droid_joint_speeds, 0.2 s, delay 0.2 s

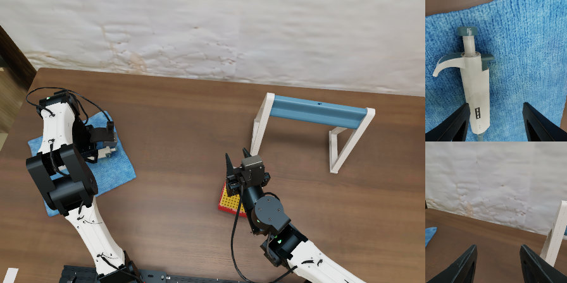R joints 47 68 31 36 25 0, 310 -17 270, 93 37 -2, 37 -93 0, 46. L joints 28 132 112 -78 0 96, 366 444 60, -12 -5 -99, -92 -37 14, 55. Camera 21 32 918, 45 2 -89, 8 -100 2

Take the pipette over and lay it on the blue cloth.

done
